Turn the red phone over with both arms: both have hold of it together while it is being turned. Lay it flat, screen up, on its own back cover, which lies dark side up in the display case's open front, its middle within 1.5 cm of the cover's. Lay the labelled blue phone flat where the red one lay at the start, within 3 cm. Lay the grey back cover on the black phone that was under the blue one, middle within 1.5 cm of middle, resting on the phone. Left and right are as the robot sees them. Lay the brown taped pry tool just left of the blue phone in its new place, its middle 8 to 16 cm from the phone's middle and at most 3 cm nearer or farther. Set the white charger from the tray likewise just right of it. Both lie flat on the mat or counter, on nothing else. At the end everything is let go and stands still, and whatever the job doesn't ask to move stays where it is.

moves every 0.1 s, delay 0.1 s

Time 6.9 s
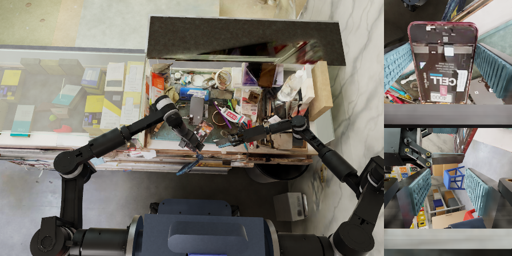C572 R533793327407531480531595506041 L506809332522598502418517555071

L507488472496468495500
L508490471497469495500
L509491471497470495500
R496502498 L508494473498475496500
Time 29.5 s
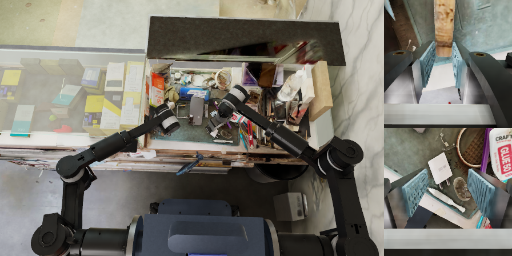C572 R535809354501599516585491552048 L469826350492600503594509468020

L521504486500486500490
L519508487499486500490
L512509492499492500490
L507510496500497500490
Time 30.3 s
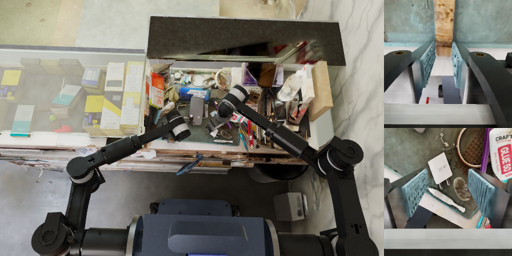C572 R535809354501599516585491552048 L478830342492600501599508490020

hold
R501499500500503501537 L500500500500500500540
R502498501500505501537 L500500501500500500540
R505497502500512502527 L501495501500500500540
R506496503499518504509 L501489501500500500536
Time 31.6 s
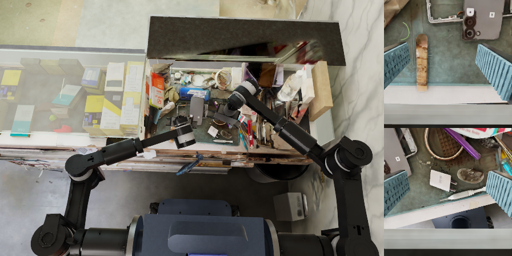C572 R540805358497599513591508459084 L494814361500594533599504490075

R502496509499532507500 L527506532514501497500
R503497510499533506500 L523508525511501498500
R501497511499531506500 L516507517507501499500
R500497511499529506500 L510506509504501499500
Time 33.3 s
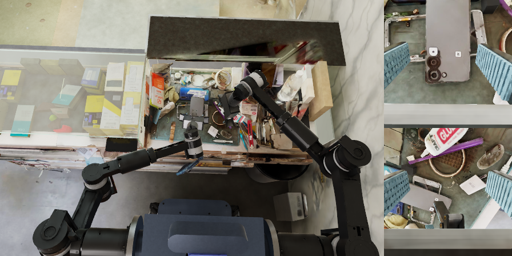C572 R541802368493599516524517404084 L508823373506585553599500489075

L502517498
L500512500
L500510500
L500505500
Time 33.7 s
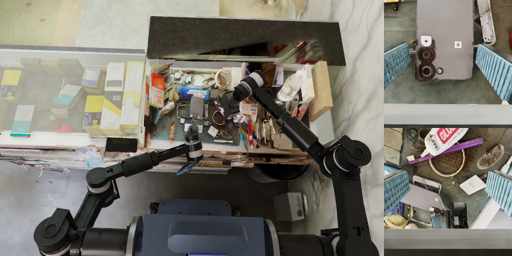C572 R541802368493599516524517404084 L509830373506585553599500490075

hold
hold
hold
L501500500500500500460
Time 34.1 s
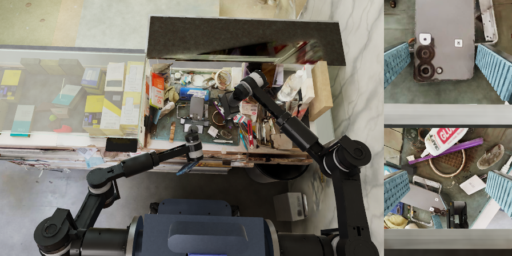C572 R541802368493599516524517404084 L509831373506585553599500490075

L501500500500500500460
L501499499500500500460
L500499499500500500460
L501493500500500500460
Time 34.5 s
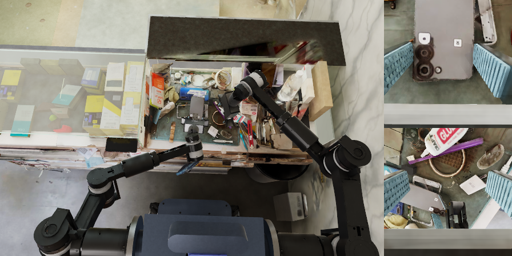C572 R541802368493599516524517404084 L510831373506584553599500489069

L501487500
L502480501500502500490
L504475501501503500490
L506477501502511501490
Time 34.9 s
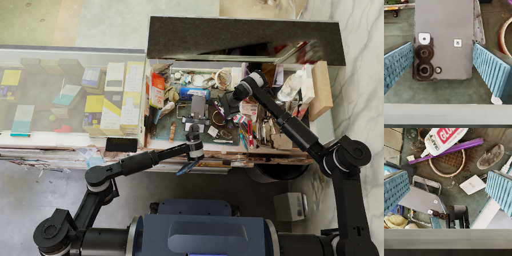C572 R541802368493599516524517404084 L511825372507584553599499487069

L507482500502519502490
L507485500503526502490
L510485498504532502490
L509487497505534503490
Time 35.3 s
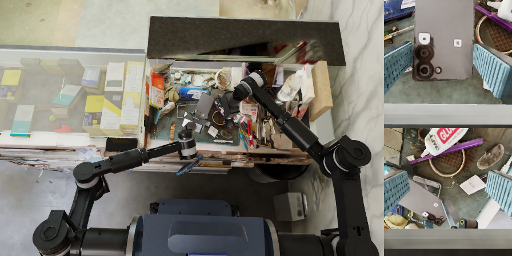C572 R541802368493599516524517404084 L515817372522583552589504455069

L510488497505534503490
L511490495504533502490
L512491493503533502490
L511492491503527502490
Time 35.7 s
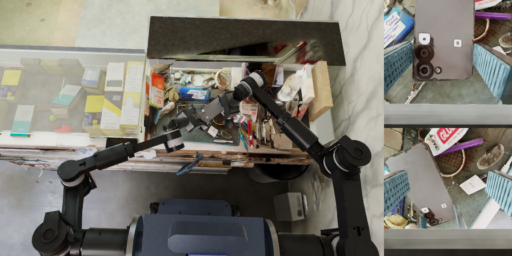C572 R541802368493599516524517404084 L520813369543581540554513417069

L510493490502521501490
L507495491501514501490
L505496494500508500490
L503498496500504500490
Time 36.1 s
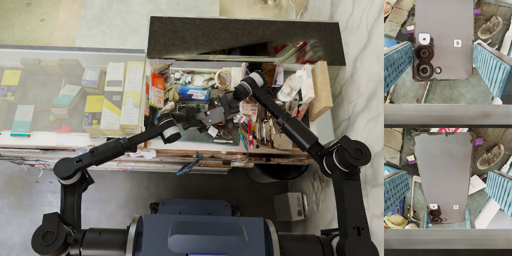C572 R541802368493599516524517404084 L524810365552580529528517405069

hold
hold
hold
R502507501
R504514503
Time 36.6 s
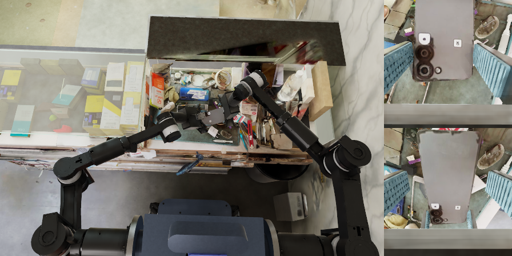C572 R541802368493598516524517405084 L524810365552580528526517405069

R504517503
R503518503500501500500
R501511501
R500503500
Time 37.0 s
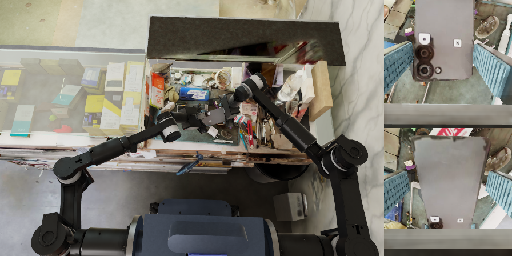C572 R543808370493598516523517404084 L524810365552580528526517405069

hold
hold
R500500500500500500460
R501501499500500500460
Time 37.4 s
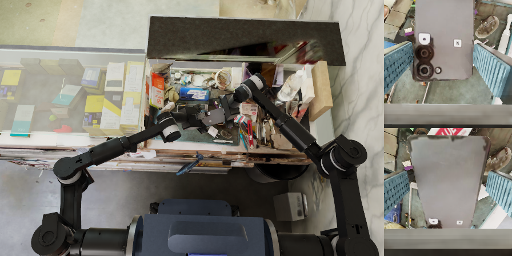C572 R543809370493598516523517404080 L524810365552580528526517405069

R500500499500500500460
R500500500500500500460
R500500500500500500460
R500500500500500500460
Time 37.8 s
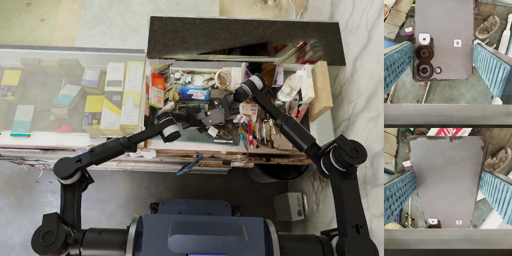C572 R543809370493598516523517404071 L524810365552580529526517405069

L500500500500500500516
L500500500500500500516
L496497499500500500515
L492493498500500500509
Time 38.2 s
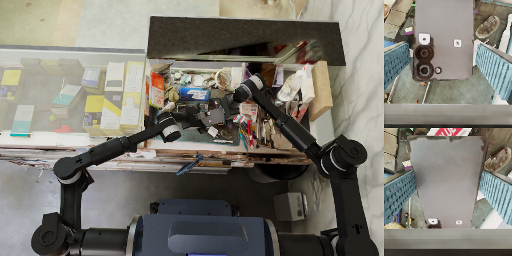C572 R543809370493598516523517404071 L524809365552580528526517405077

L481487505
L473483511
L473487523500498499500
L475492533500496498500
